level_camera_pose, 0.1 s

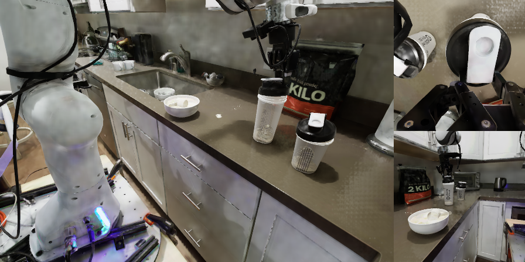R 279 182 646, 17 98 -12, -17 15 97, 42. Camera 408, 0 50 86, 100 0 0
R570546411517598488483515597042

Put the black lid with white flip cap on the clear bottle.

R569548411516599494482509598001
